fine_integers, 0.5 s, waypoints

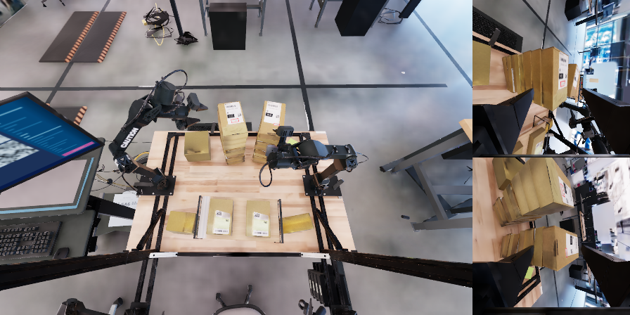R 97 -146 392, 80 32 -50, 56 -12 82, 79. L 203 168 434, 37 -72 -58, 13 -58 80, 79. Camera -302 8 1051, 43 1 -90, 0 -100 -1
9703,-14586,39195,16585,17514,12652,7940,20322,16817,43380,21868,3557,3554,7861

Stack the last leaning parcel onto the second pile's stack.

done
